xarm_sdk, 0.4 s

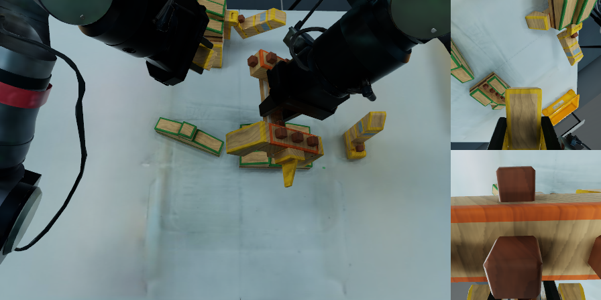R 347 -83 207, -16 51 -84, -1 -86 -52, 31. L 433 43 228, 21 -50 -84, 80 -40 44, 31. Camera 154 0 623, 29 0 -96, 2 -100 1
right.set_servo_cartesian([347.3, -83.2, 206.7, -148.4, 8.3, 4.5])
right.set_gripper_position(557)
left.set_servo_cartesian([433.4, 43.5, 228.1, 152.5, 18.3, 54.3])
left.set_gripper_position(550)

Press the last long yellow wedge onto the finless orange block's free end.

right.set_servo_cartesian([379.9, -83.7, 202.0, -157.5, -1.2, 8.3])
right.set_gripper_position(0)
left.set_servo_cartesian([426.9, 33.6, 273.9, 167.6, 39.0, 84.4])
left.set_gripper_position(0)
